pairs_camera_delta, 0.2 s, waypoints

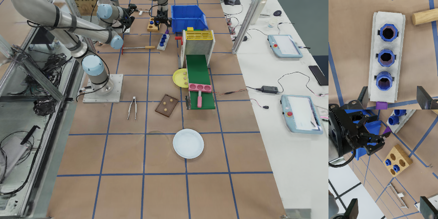R -213 -669 1220, 41 -38 83, -60 57 56, 85. L -10 -659 1417, 0 50 87, -99 -14 9, 71. Camera 998, -1 -50 -87

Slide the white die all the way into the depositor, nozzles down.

R: position x=+0 y=+0 z=+0 grip=+1 | L: position x=+0 y=+33 z=-2 rotation rx=+0.0 ry=+1.6 rz=+2.8 grip=+1
